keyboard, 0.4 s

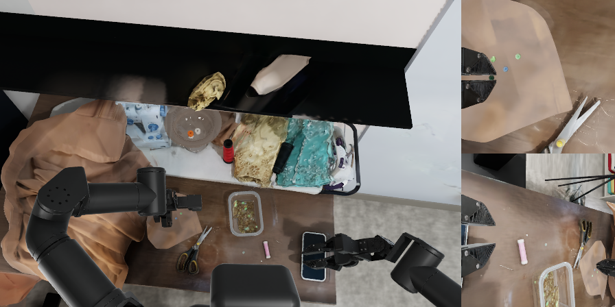R 267 1184 257, -71 71 2, 3 0 100, 24. L -187 1263 391, 0 100 1, 8 1 -100, 8. Camera 1281, 2 89 46, 100 -2 0

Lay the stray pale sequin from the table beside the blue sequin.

L> r2 z10
